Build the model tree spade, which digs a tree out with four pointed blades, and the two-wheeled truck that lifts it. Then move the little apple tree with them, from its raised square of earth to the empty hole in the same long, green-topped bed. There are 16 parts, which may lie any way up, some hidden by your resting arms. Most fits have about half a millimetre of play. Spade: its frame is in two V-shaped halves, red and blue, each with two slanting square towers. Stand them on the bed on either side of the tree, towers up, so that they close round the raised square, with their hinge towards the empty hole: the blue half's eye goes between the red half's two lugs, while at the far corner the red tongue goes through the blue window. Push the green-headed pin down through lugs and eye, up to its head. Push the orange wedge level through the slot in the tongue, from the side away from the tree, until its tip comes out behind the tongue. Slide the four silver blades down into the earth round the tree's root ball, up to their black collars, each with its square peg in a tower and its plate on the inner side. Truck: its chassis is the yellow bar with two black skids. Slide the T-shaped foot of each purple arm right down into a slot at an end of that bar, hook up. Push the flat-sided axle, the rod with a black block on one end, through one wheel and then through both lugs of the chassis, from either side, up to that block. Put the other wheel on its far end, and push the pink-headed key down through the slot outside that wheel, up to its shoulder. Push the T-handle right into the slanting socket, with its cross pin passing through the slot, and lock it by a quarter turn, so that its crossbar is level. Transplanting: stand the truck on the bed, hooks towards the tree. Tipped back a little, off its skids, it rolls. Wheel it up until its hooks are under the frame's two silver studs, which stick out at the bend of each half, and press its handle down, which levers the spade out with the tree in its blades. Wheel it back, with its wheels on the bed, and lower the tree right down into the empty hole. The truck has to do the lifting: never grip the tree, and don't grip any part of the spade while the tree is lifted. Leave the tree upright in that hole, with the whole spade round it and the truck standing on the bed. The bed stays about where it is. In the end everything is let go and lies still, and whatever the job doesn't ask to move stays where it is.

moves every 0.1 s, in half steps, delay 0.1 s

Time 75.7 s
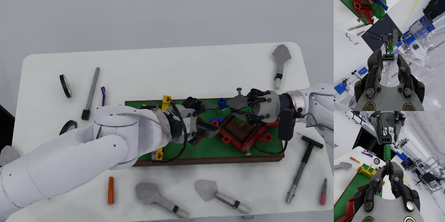C567 R534683328402485490501437578008e624668265 L525673319576552538503438578037e407652259

L510506504
L512506501500498500500
L512506503500496500500
L512506503
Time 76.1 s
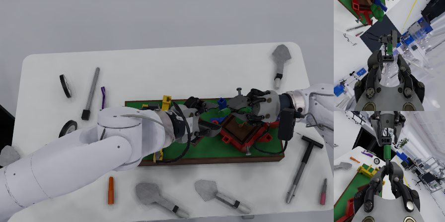C567 R534683328402485490501437578008e624668265 L526674320575552541500438578037e408653260

L512508501500498502500
L510508504
L514506505
L510506504
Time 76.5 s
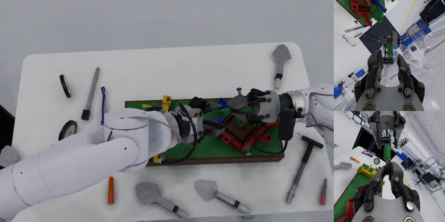C567 R534683328402485490501437578008e624668265 L528675321574552542499438578037e410653262

L510508504
L512508505
L512506503
L512506503
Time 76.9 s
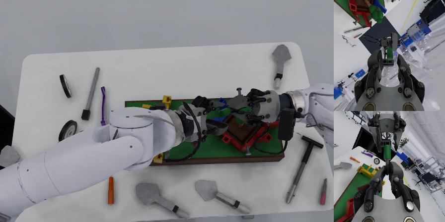C567 R534683328402485490501437578008e624668265 L530676322574552542499438578037e412654263

L512506505
L510506504
L510506504
L512506505
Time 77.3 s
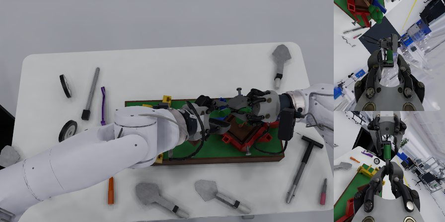C567 R534683328402485490501437578008e624668265 L532678323574552542499438578037e414655264

L512506503
L508504500
L504502498
hold
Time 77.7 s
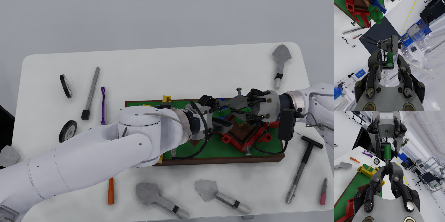C567 R534683328402485490501437578008e624667265 L533679324574552542499438578037e415655265

hold
L502498500500500500463
L502498500500500500463
L500500500500500500477
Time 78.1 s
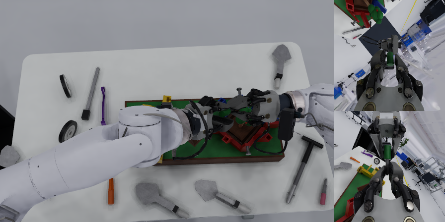C567 R534683328402485489501437578008e624667265 L533679324574552542499438578020e415655265

L500500500500500500484
L500500500500500500484
L500500500500500500484
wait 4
R500500500500500500515
R500500500500500500515
R500500500500500500512
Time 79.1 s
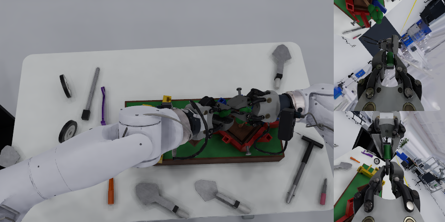C567 R534683328402485489501437578015e624667265 L533679324574552542499438578017e415655265

hold
hold
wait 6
R512502501
R526504503
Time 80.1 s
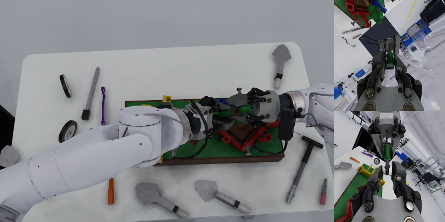C567 R534683328402484489501437578022e624667265 L533679324574552542499438578017e415655265

R546510506502502498500
R558514507
R564526505504506490500 L500510504494498504490
R566534503507510484500 L500518508490496508490
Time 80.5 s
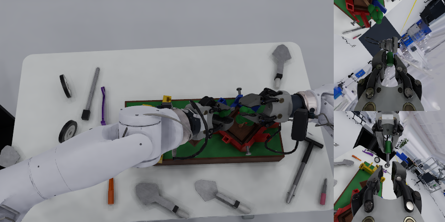C567 R543685329402486490501436577022e626666264 L533679324574553542499439579017e416655266

R554528501505508488500 L502516508492498508490
R548534494507508486500 L502522510490496510490
R554544495509510482500 L501532512485494513490
R562548495509512480500 L501534512483494515490
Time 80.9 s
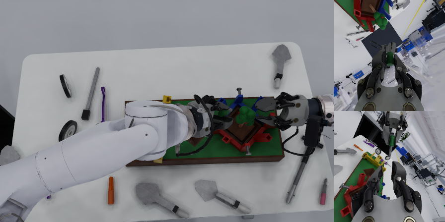C567 R554692329400496496499432573022e631664260 L533684325569561539500446584017e419655268

R536528496505508488500 L500520510490498510490
R536528494505508488500 L501520512490498510490
R546538494509510484500 L501530514485494513490
R562548495509512480500 L501534514483494515490
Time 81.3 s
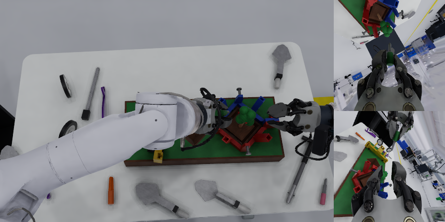C567 R563699328400507503497428569022e636661255 L534690328562570535502455589017e424654272

R536530494505508488500 L500520510490496510490
R536528494505508488500 L499520512490496510490e523506511
R548536494509510482500 L499530512485494513490e535506514
R562546495509512478500 L503536514481494513490
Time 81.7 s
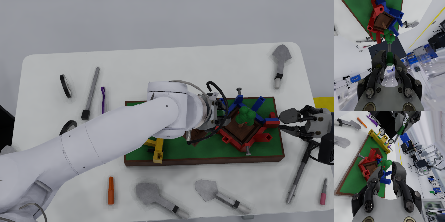C567 R572706328402517511494424565022e639659251 L534695330554579529503464593017e430653275

R536528494505506488500 L502522510490496508490
R534528494504506490500 L499528516485494513490
R546536496509510484500 L499544518477492521490
R536528494505508488500 L501552524475490523490
